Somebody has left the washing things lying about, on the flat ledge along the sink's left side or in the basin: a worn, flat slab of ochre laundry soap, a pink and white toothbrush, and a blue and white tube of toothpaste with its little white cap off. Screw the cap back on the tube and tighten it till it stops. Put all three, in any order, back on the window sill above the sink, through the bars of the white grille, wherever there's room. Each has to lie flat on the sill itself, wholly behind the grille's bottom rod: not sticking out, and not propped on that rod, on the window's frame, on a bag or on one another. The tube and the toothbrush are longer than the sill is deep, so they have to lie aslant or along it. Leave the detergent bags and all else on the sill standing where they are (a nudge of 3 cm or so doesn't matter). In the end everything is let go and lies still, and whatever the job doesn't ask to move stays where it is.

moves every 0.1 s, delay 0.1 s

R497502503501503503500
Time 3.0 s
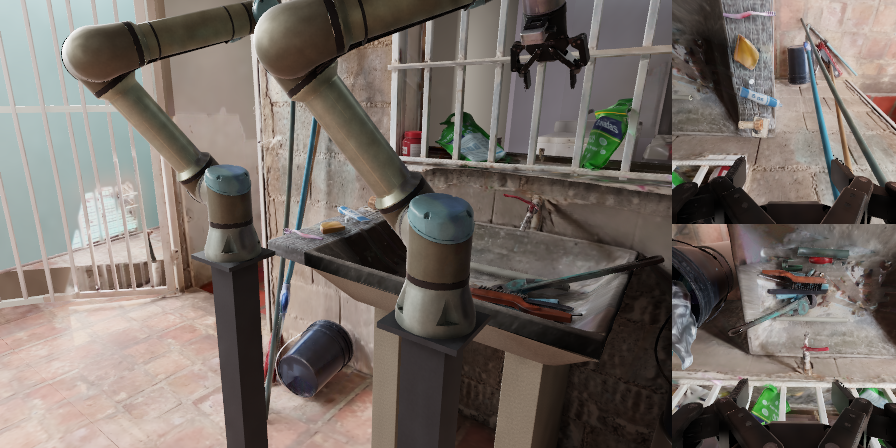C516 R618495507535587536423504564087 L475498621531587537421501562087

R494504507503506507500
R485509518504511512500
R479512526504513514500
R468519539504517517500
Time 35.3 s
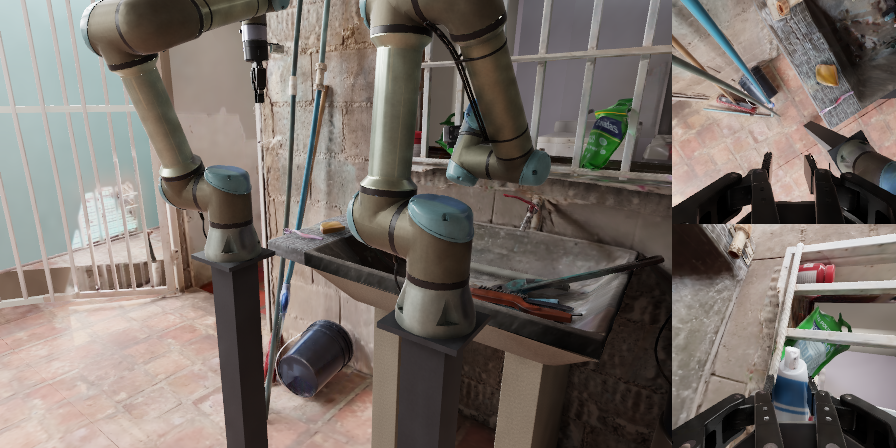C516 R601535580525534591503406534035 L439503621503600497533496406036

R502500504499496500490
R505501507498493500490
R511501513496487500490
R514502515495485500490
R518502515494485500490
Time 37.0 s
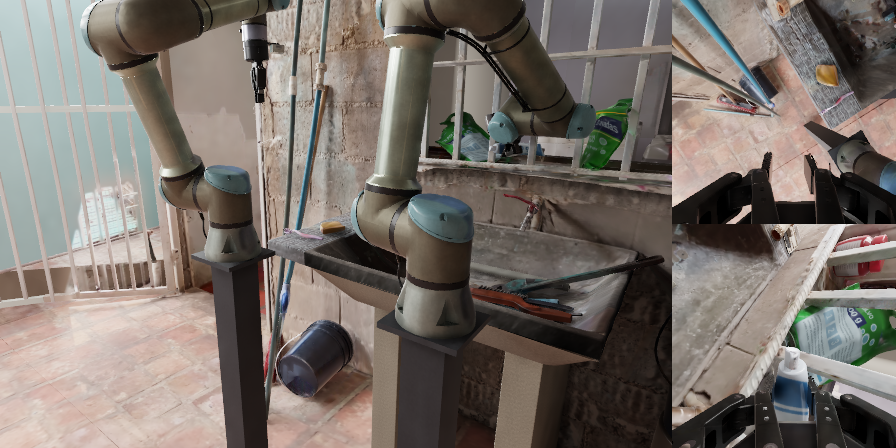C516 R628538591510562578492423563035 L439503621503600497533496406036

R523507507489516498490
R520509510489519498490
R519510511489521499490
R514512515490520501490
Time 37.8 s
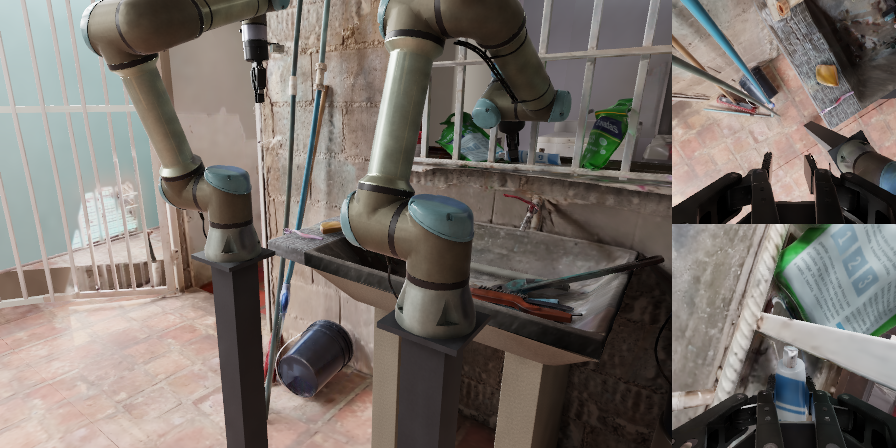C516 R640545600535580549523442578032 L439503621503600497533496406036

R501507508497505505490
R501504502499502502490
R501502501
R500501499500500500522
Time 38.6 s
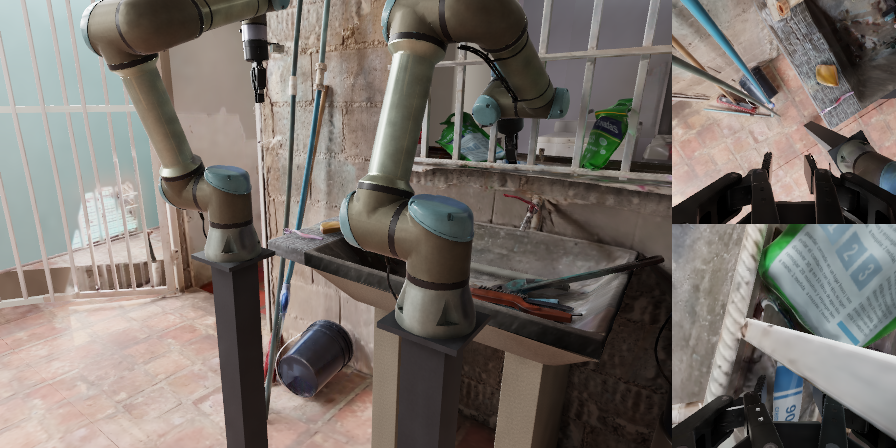C516 R640547603533583545531446578053 L439503621503600497533496406036

hold
hold
hold
R498491496
R495483493
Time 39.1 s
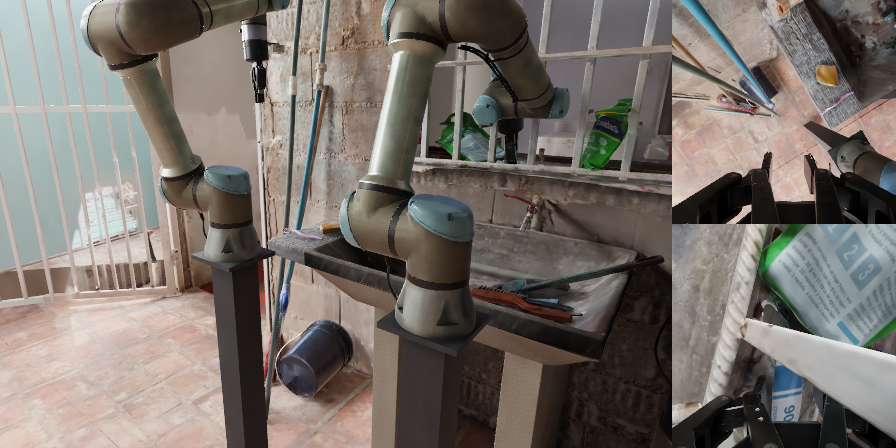C516 R640547603533583545531446578053 L439503621503600497533496406036

R491473487
R487471483
R479474468
R472480457
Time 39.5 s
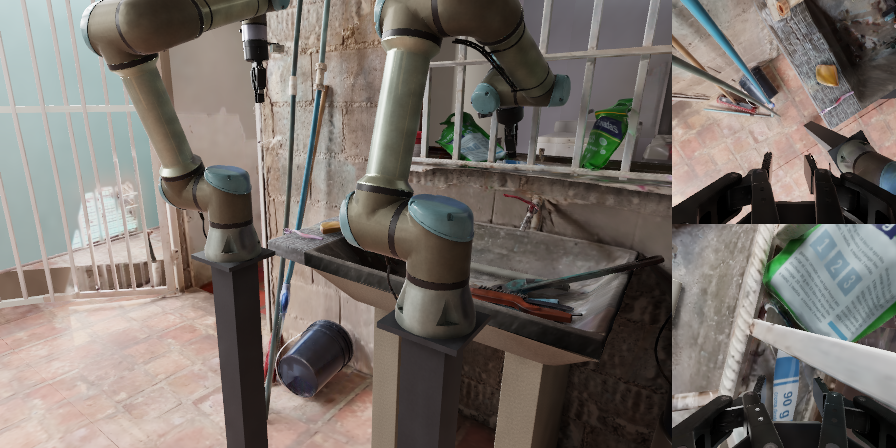C516 R637539598533583545531446578053 L439503621503600497533496406036

R466485447
R465486446
R454490451499500504500
R444494458499500509500
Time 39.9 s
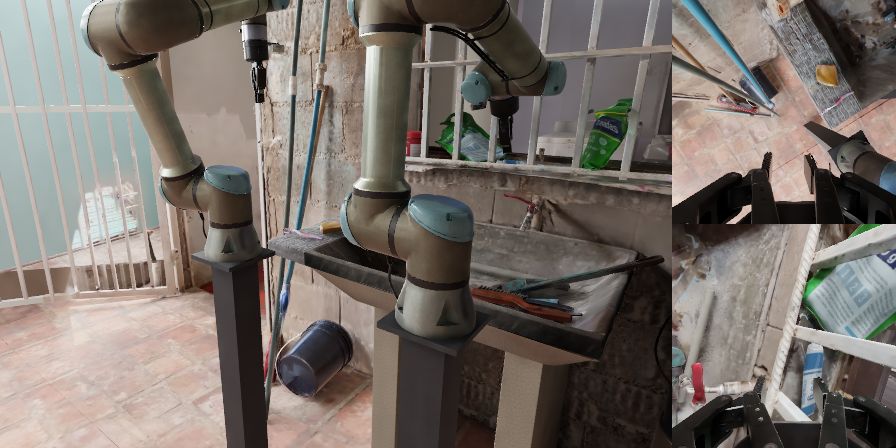C516 R625534580533583545531446578053 L439503621503600497533496406036

R432500472498500512500
R428505481498500511500
R424509490496500510495
R424510492496500509495
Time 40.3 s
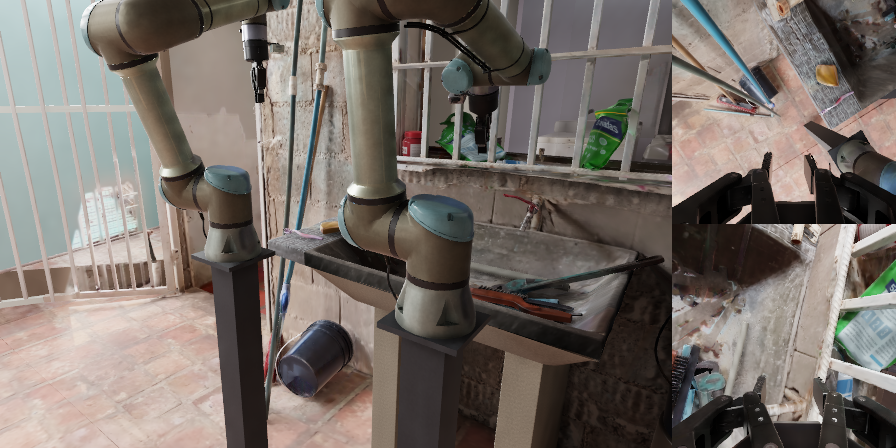C516 R602534570521588542538453580053 L439503621503600497533496406036

R424512495495501509493
R425513496495501508500
R425515498494501508500
R425515499495500507500
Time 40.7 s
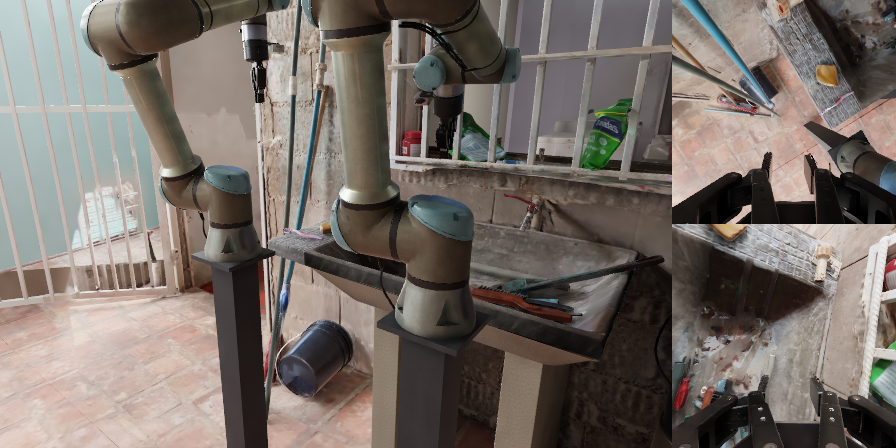C516 R575538568512592536543462582046 L439503621503600497533496406036

R426517500494501507500
R426519500494501506500
R427520501493501506494
R427520502493501505494
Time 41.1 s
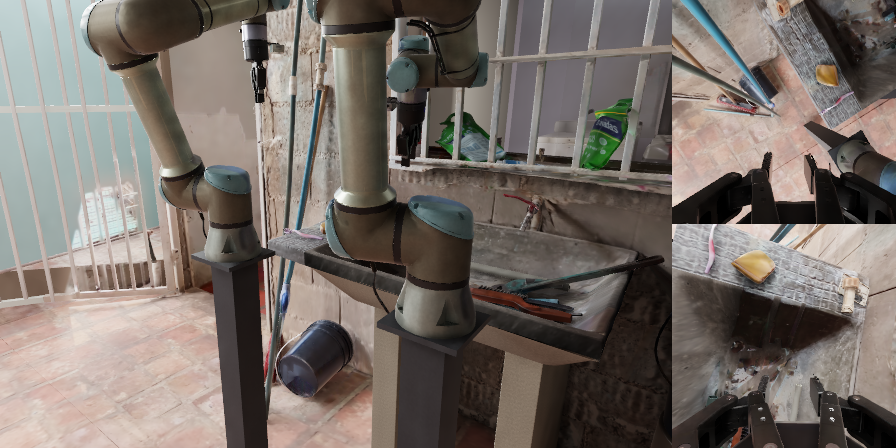C516 R548545568504596529547472584046 L439503621503600497533496406036

R428522503492501504492
R428523504492501503500
R429525504493501503500
R430526504493502502500
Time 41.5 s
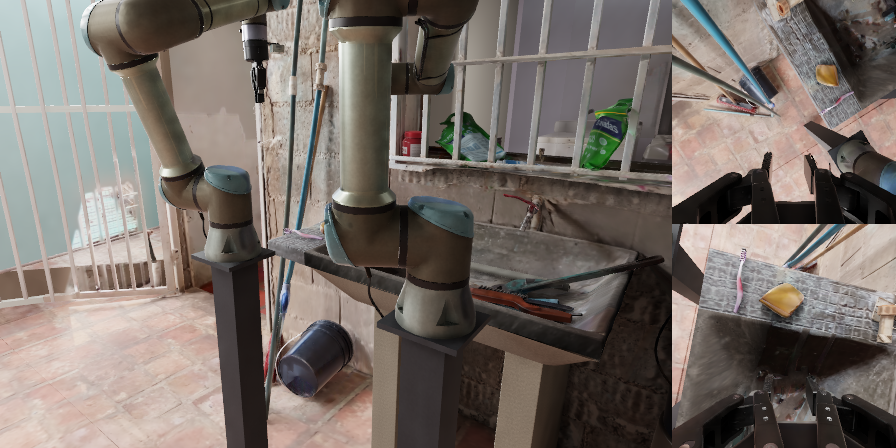C516 R522552569500598520549483585038 L439503621503600497533496406036

R431531504492502501500
R432533505492502501500
R437539505492501500500
R440543504492501500500
